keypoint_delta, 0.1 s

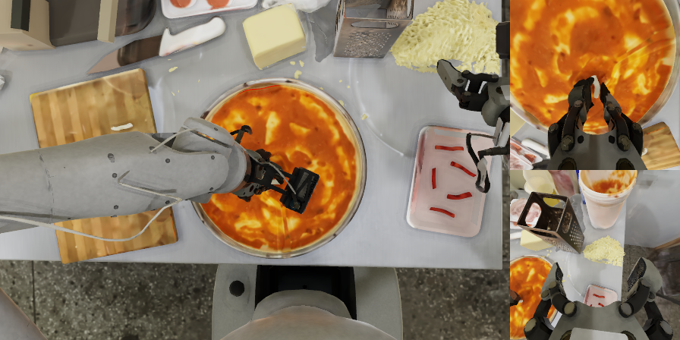R 247 609 155, -13 58 80, 99 3 15, 121. L -66 793 -24, 32 94 -13, -40 1 -92, 10. Camera 833, -11 99 -1, 99 11 0

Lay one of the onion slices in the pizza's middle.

L500506499504500510496500491
